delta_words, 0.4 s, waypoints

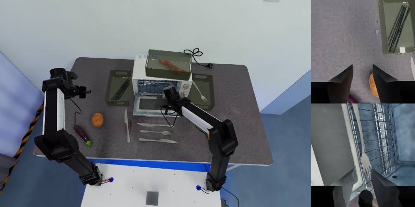R 81 819 540, -18 72 67, 23 -63 74, 29. L -391 735 503, 2 88 47, 100 0 -4, 34. Camera 939, 2 85 52, 100 -2 0

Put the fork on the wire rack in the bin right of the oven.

R left 64 away 9 tipaway 6 ccw 9 tipright 7 open 1 L right 0 tipaway 0 open 1
